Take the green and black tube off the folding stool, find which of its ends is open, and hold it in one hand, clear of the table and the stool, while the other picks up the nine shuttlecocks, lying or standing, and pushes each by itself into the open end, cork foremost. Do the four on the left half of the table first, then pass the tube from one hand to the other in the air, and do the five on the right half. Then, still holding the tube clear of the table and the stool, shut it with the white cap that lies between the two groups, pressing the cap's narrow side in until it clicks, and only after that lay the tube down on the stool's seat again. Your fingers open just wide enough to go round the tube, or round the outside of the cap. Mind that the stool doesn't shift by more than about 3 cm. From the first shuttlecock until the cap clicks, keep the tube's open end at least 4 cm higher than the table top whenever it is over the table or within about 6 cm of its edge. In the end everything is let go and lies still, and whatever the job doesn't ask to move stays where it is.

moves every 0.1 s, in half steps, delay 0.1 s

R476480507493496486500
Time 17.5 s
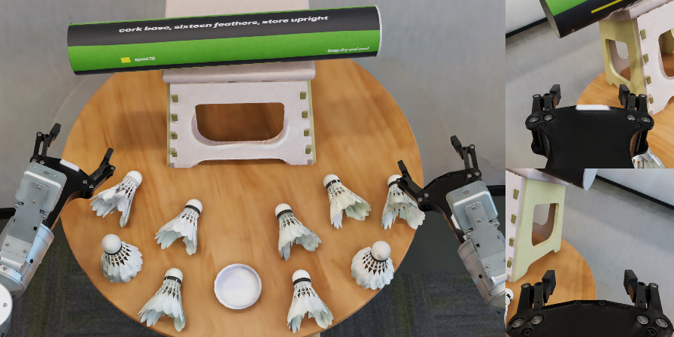C560 R561682362473510596411534471071e599655224 L442679367528511595411466530071e403653228

R451462514485492473500
R435436521487488471500
R437434521487488471500
R437436521487490469500
R437434521487490469500
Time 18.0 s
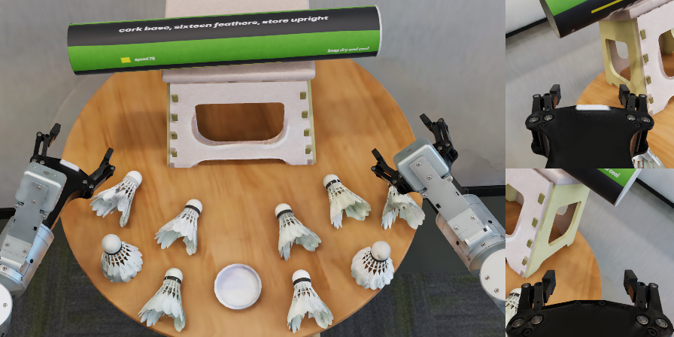C560 R549675365472532591423549459071e601650233 L442679367528511595411466530071e403653228

R435434521487488471500
R433432523487488471500
R433432525487490469500
R433430525489490468500
R435432525489488470500
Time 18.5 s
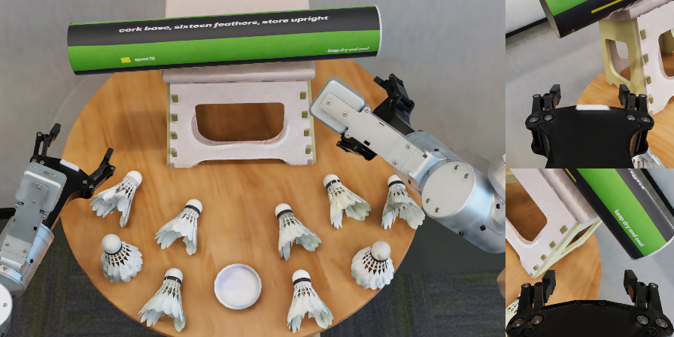C560 R534663369477554581443560444071e598640254 L442679367528511595411466530071e403653228

R437434525487488469500
R439436527486490467500
R439436529489488468500
R441446531491486468500
R447454530493486468500
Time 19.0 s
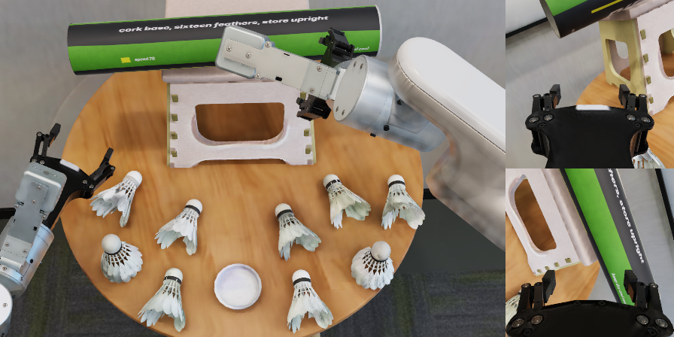C560 R518651374486571569468563429071e586618276 L442679367528511595411466530071e403653228

R465470522497492480500
R473478521501490482500
R471494521497486480500
R467490522497488480500
R483490515499494488500
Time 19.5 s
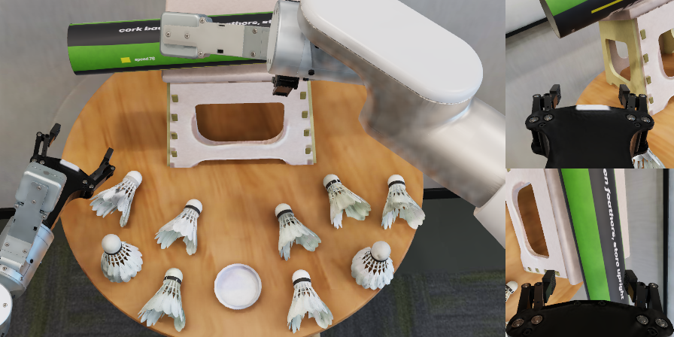C560 R509647379493576565488564424071e573604284 L442679367528511595411466530071e403653228

R487496513502494492500
R489504513500492492500
R484504511500492492500
R488502511502494492500
R488502511502494492500
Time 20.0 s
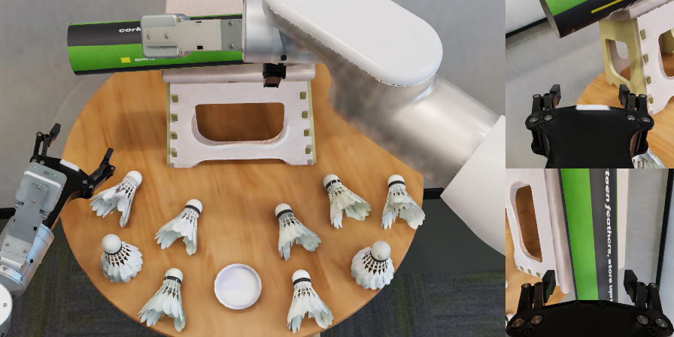C560 R506647382495576564498564423071e567600285 L442679367528511595411466530071e403653228

R488504509500492492500
R488502509500492494500
R494500508
R498498504
hold
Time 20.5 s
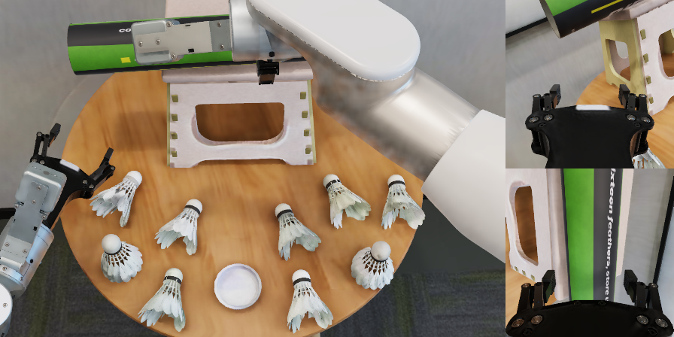C560 R503648384495577564505564423071e562599286 L442679367528511595411466530071e403653228

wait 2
R497512518502500498500
R495526530
R497530522
R499528516
R499526516
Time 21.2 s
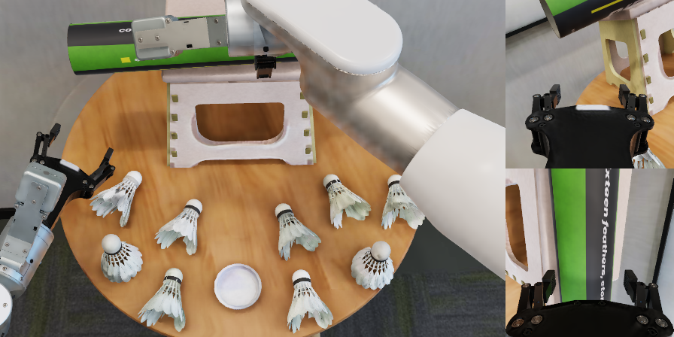C560 R503651389495576565506565424071e558601286 L442679367528511595411466530071e403653228

R499526512
R498522510
R498518508
R498518508
R498516506
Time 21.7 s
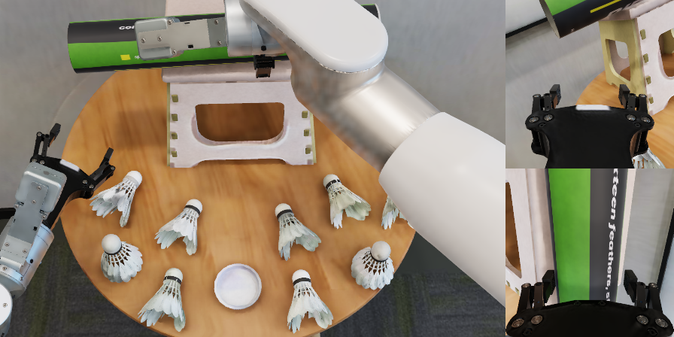C560 R503655393495576565506565424071e553602285 L442679367528511595411466530071e403653228

R500514506
R498514508
R500512504500500498460
R498508498500500498460
R500506498498500500460
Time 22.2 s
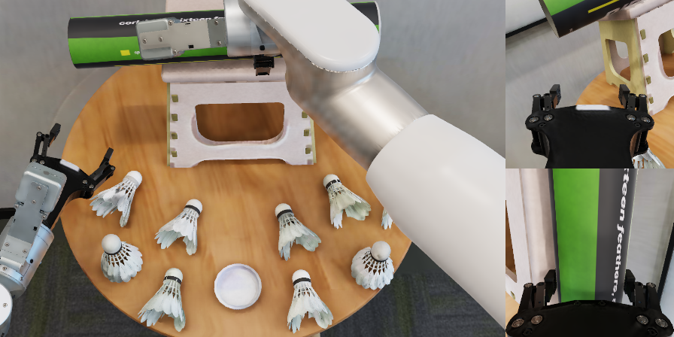C560 R502657394496576565506565424067e550603285 L442679367528511595411466530071e403653228

R500506498498500500460
R500506496498500500460
R498506496
R498506496
R500506498
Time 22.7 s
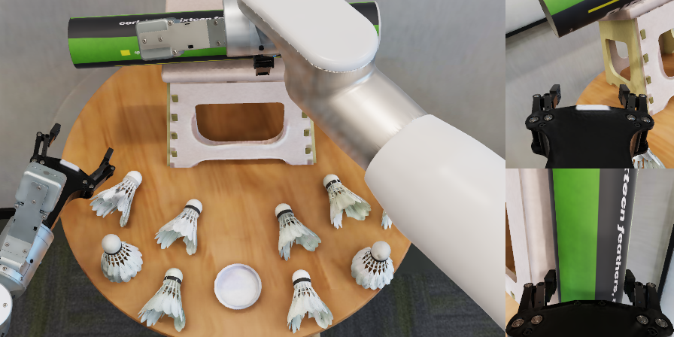C560 R503657394496576565506565424067e550603285 L442679367528511595411466530071e403653228

R500506498
R500504498
R500504498
R500504498
R500504498
R505482480502500502490
R512458461502498504490
R518444461506496506490
R528452459510494510490 L511508473494498496500
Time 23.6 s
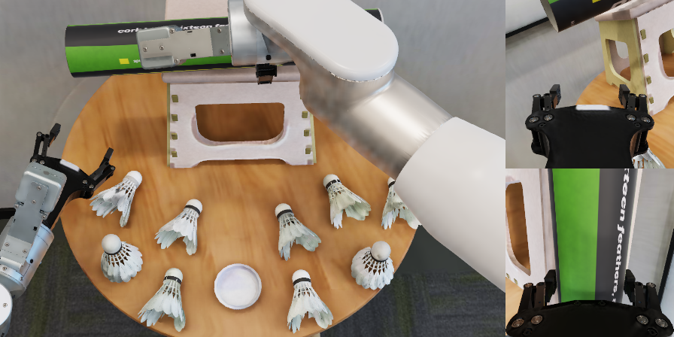C560 R504654388494576564506565424067e560603285 L442679367528511595411466530071e403653227

R534470450511492512490 L522516447488494495500
R541486444509494512490 L529522431486494493500
R528492461506496508490 L522516449490498494500
R535504472508494510490 L520518449490498496500
R545514472513492513490 L519518441488494495500
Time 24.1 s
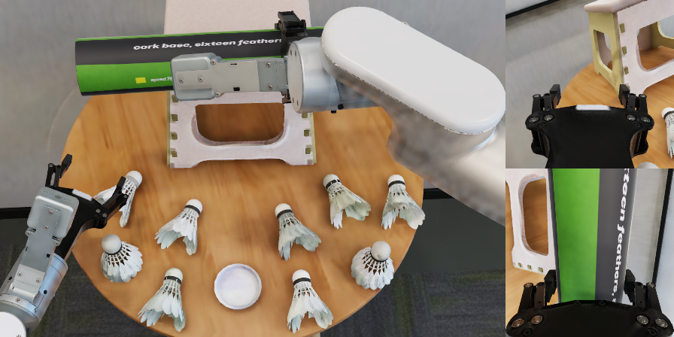C560 R510649377484570569505571429067e583606280 L446683356525518595409472529071e401654219

R561526467511492514490 L529522431486494493500
R541520476506494510490 L522516451490496494500
R542526492508496510490 L522516451490496494500
R544534500511494512490 L523520441486494493500
R560552501509494512490 L531522431484496491500
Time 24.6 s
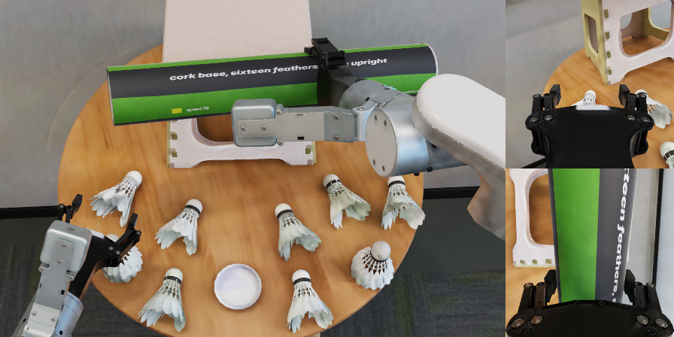C560 R520654371471562573503577436067e598615270 L452687342521527594406480527071e401653210

R544536502506496510490 L522516451490496494500
R544536506506498508490 L520516451490496494500
R545538512511494512490 L525520439488496493500
R559552511509496512490 L531522431486494493500
R546540508504500508490 L524518449488496495500
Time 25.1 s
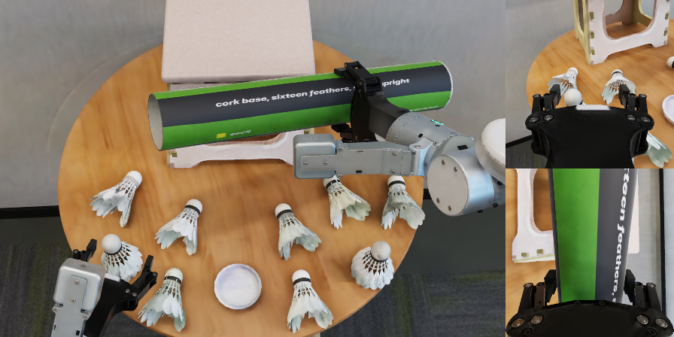C560 R530665372460553575499582442067e606621260 L457691328519536591404488524071e402653201

R545536510506498508490 L526518451488498493500
R547538514510494510490 L523522441488494493500
R561550513508496510490 L529524435486494493500
R545536510506498508490 L524520449488496495500
R538530508504500506490 L516522465492498496500
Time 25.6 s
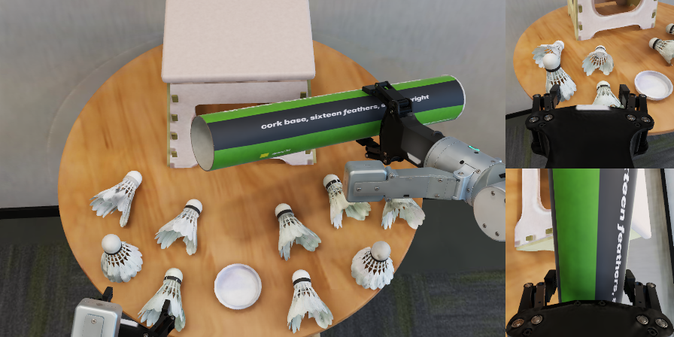C560 R540676374452544576495585447067e609626255 L463695315517545588402495521071e405652193

R532524509506498506490 L513530471494498496500
R530524509506498504490 L509530476
R522518509504498504490 L507526480496498498500
R518514507504500504490 L505520484
R516510507504500504490 L505516488496500498500
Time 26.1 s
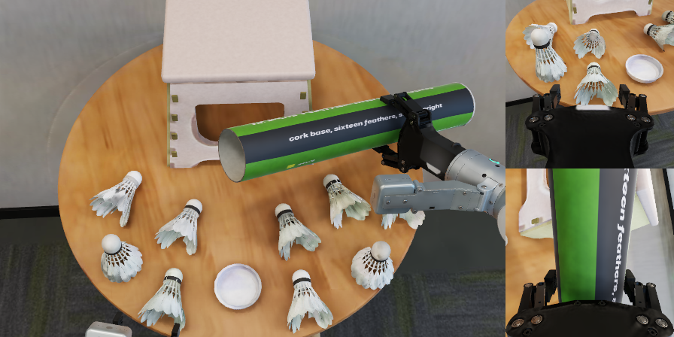C560 R547682375448539576493586450067e608628254 L466701309516548586402498520071e407652190

R512508503 L504516490
R512506505504500502490 L506514490
R510506506504498504490 L505514488498498498500
R512510505 L505514488
R510504506 L504510492
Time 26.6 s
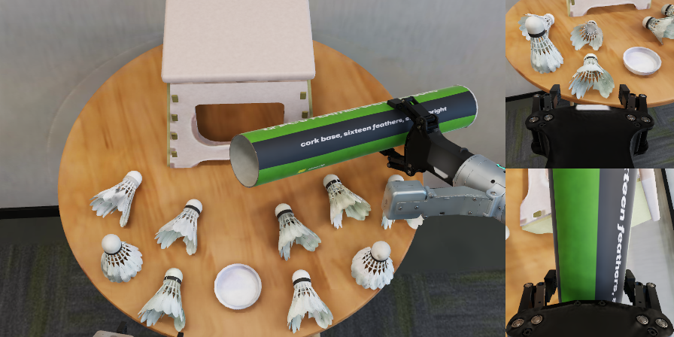C560 R549685375446537576492587452067e607629254 L467704307516549586402500519071e408652189

R504498504 L502506496
R500496502
R500496504
hold
hold
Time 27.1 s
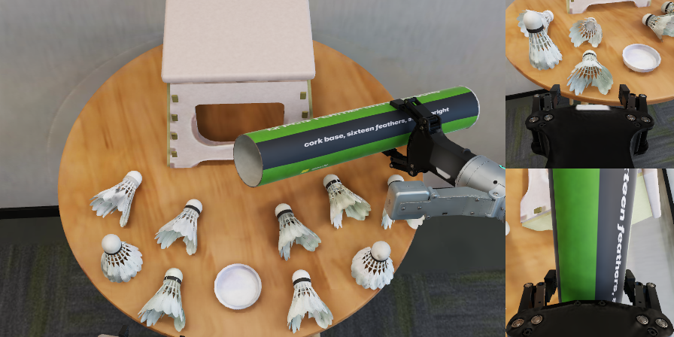C560 R550686376446536576492587452067e607630254 L467705306516549586402500519071e408652189

hold
L503514524498500500500
L506528548496500502500
L507524556
L508518550
L508514534502500498493
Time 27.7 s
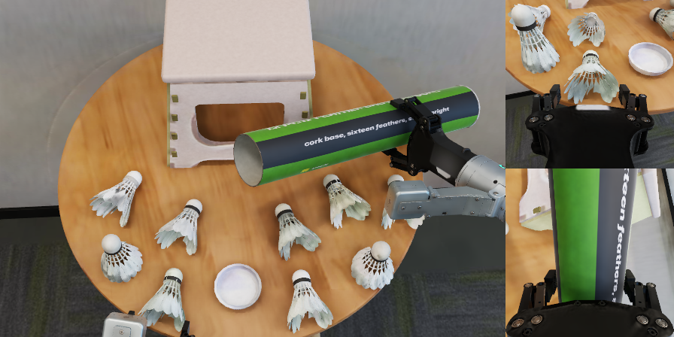C560 R550686376446536576491587452067e607630254 L468710313516551585402499519071e412656194

L505508524500500498493
L503502514500500500480
L502498508500500500483
L502500506500500500489
L500500506
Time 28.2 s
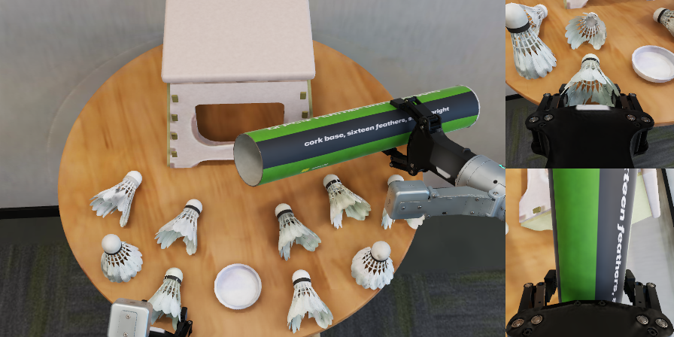C560 R550686376446536576491587452067e607630254 L469712317516551585402500519051e413658198

L511468524498516500500
L522436541496530502500
L517412555500534504500
L517410555500534504500
L512412551500534506500
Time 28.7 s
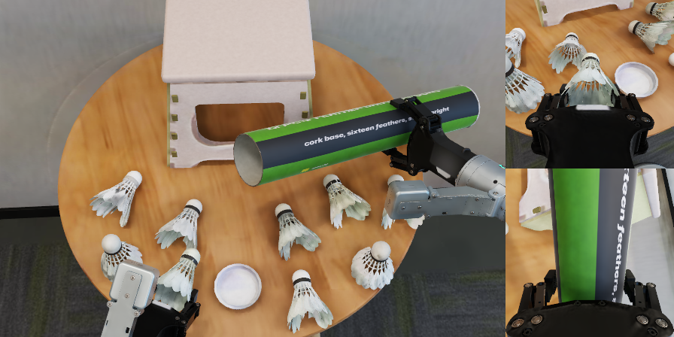C560 R550685376446536576491587452067e607630254 L474702323532555577408500539050e407656207

L512412549500534506500
L510414546500534504500
L510412546500534504500
L506416542498532506500
L506416540498532506500
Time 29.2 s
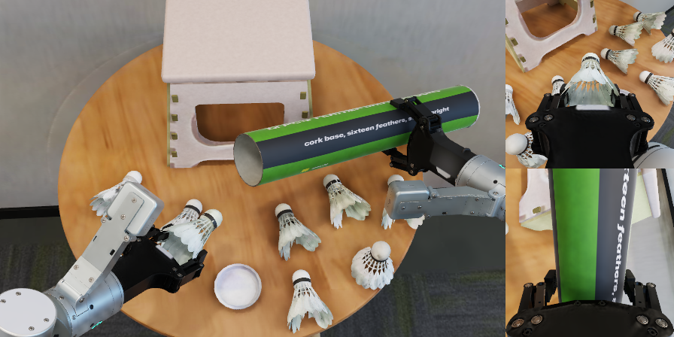C560 R550685376446536576491587452067e607630254 L479684332553560560425500566050e398650227

L506416538500532504500
L506416538500532504500
L506418536498534506500
L506418540498532506500
L499444532502516504500
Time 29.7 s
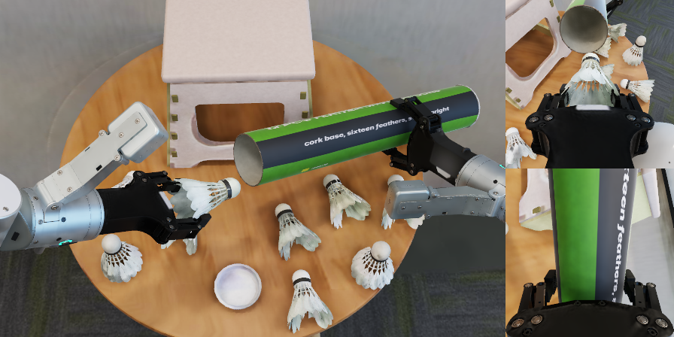C560 R550685376446536576491587452067e607630254 L482666337567564537450502587050e394638246

L497472518
L500496502
hold
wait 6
L525506513
L551510528502502498500
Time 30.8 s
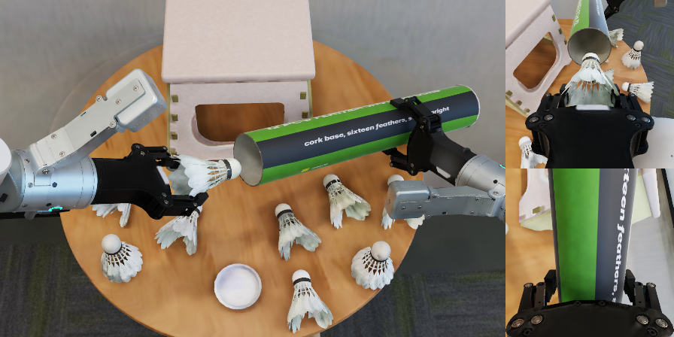C560 R550685376446536576491587452067e607630254 L482661341568564536453500588050e395634252

L545506518
L539508516
L543514522
L545514518
L535510514
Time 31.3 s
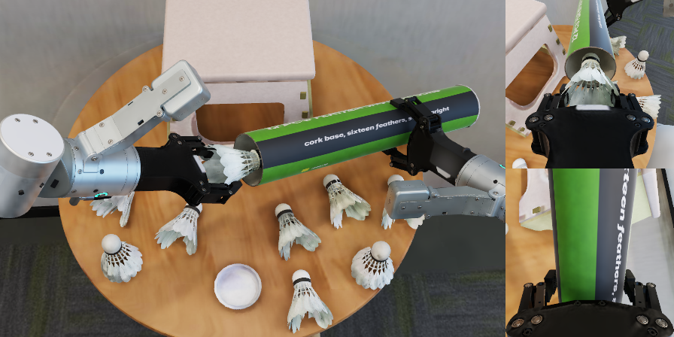C560 R550685376446536576491587452067e607630254 L493664347569563535454500589050e402636258

L518506509500500500516
L510502504500500500516
L502500500500500500511
L500502498
L477492487
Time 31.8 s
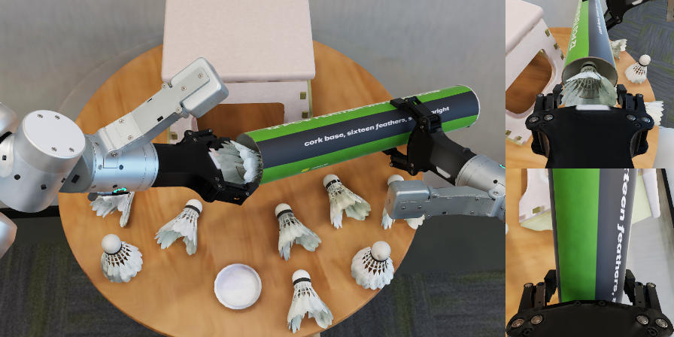C560 R550685376446536576491587452067e607630254 L496665348569563535454500589065e405637260

L457484476
L447482474
L451486474
L471492485498500500460
L488498493498500500460
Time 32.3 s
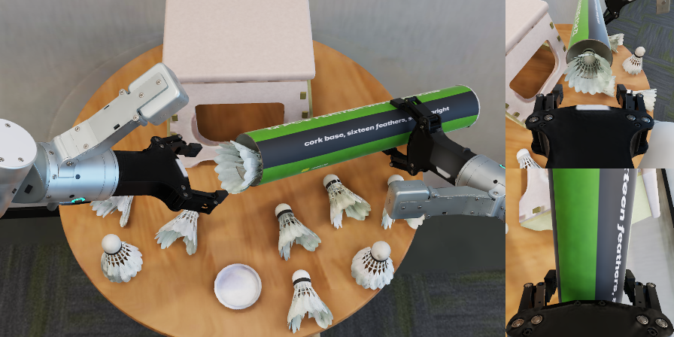C560 R550685376446536576491587452067e607630254 L486661343569563535455500589059e398635255

L502502498500500500460
L508504504500498500466
L527512511500500500478
L539518516498500500494
L551516522
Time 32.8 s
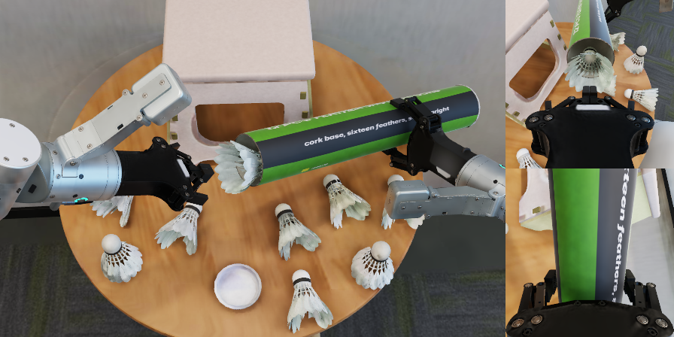C560 R550685376446536576491587452067e607630254 L488663345568564535454500589000e400635256

L557514525
L557512525
L555512526
L545508520
L535504514
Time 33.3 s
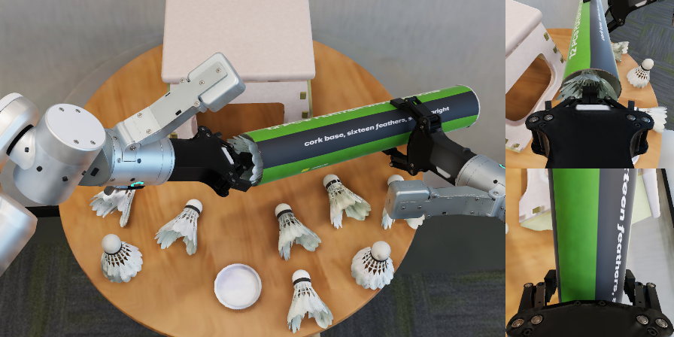C560 R550685376446536576491587452067e607630254 L501667351568564535454500589000e409637263

L502494500
L477486485
L453480476
L443478471
L441478471
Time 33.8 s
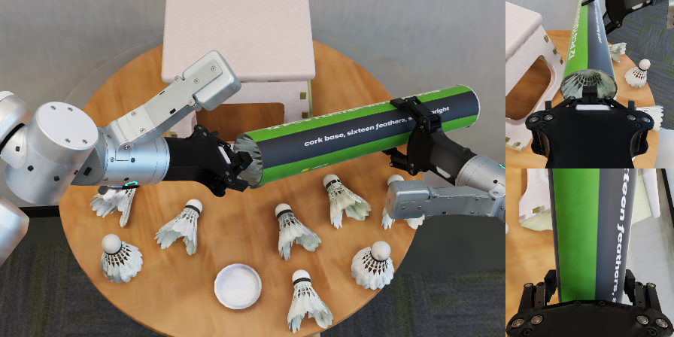C560 R550685376446536576491587452067e607630254 L497663349569564535454500589000e407637261

L439488469500496498514
L436496467502492498507
L441502471502490500505
L453528474502480498509
L459552478504470496511
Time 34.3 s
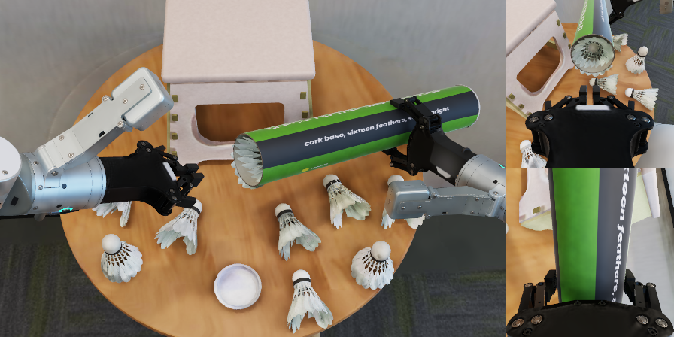C560 R550685376446536576491587452067e607630254 L482660342567562542448498585008e396637250

L473572473502468494519
L481574477502468494514
L487574477500470492520
L489574476500470492514
L487574479502468492520
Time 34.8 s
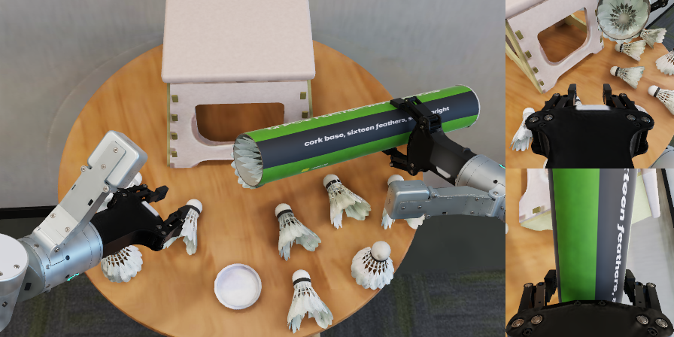C560 R550685376446536576491587452067e607630254 L475675340553557563425497566035e396647232

L487574479502468492513
L487576479502468494527
L489572482502472494521
L495558484500480494513
L497548486498488496500
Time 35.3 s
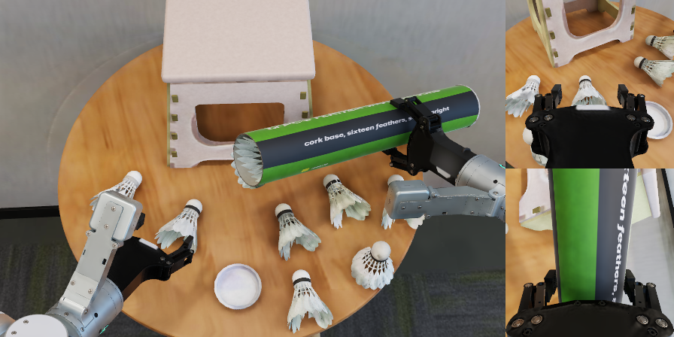C560 R550685376446536576491587452067e607630254 L470691338537551578410498543069e404656218

L498542490498492498500
L496538494498494500500
L498530494500494498500
L500524494
L500524494498496500500
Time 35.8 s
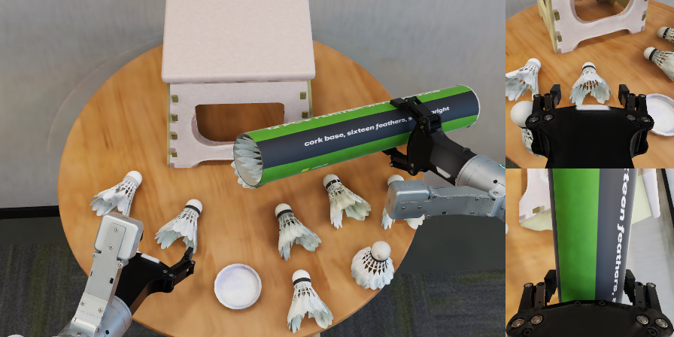C560 R550685376446536576491587452067e607630254 L469699337532550581407500537070e408658214

L498520496
L500518496500496498500
L500520496
L502518494
L500510496
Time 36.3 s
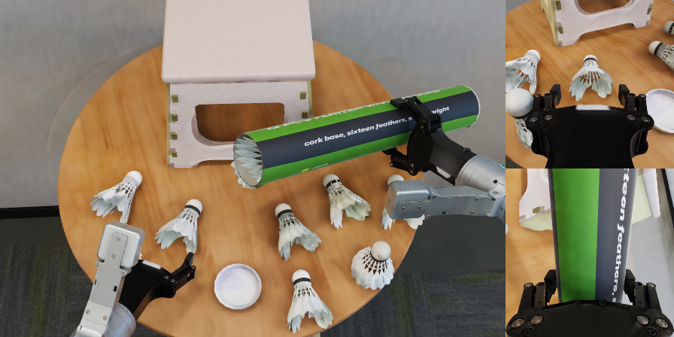C560 R550685376446536576491587452067e607630254 L469703336530550581406500535070e409659214

L502504496
L502504496
L502504496
L502502498
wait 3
L507518520500496500500
L516534539
L520528547
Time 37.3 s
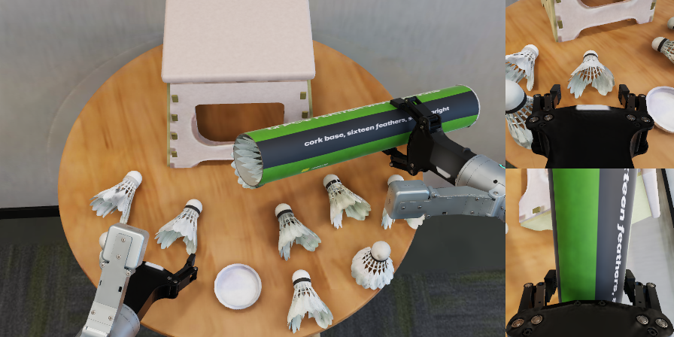C560 R550685376446536576491587452067e607630254 L470707338529550581406500534070e411660215

L516518545
L510510536500498500494
L507506524500498500494
L505502514502500500480
L502500508502500500483
